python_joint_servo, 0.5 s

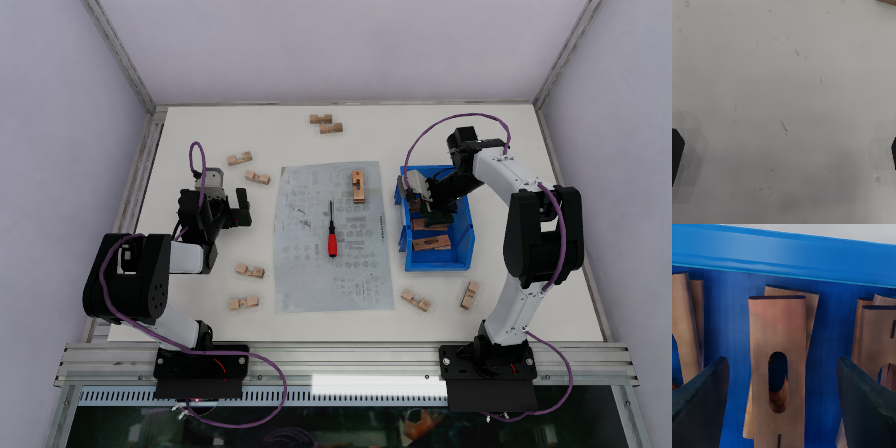R joints 7 106 76 -57 -35 -91, 333 -196 66, -4 58 -82, 99 14 5, 46. L joints -2 90 22 46 3 -1, 379 286 47, 92 -6 -38, -5 -100 4, 87. Camera -173 1 948, 48 2 -88, 1 -100 -2
right.servo_j([0.125, 1.857, 1.318, -0.995, -0.614, -1.586])
right.gripper.move(0.046)
left.servo_j([-0.030, 1.576, 0.383, 0.802, 0.045, -0.021])
left.gripper.move(0.087)

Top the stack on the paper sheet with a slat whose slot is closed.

right.servo_j([0.125, 1.943, 1.316, -0.972, -0.610, -1.584])
